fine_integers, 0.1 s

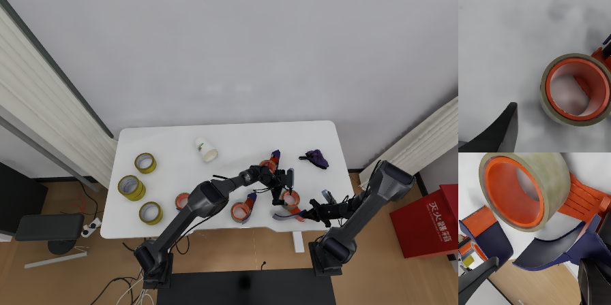R 162 -295 74, 12 67 -73, -61 -53 -59, 0. L 264 -217 104, -12 -59 -80, -98 18 1, 109. Camera -100 35 1180, 47 -1 -88, -6 -100 -2
16248,-29506,7429,-22459,8346,1654,0,26437,-21674,10402,16555,-19850,5392,10874

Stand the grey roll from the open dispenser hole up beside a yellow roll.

15959,-31265,5900,-23293,8781,1718,0,26068,-21960,9293,16512,-19873,5409,10984
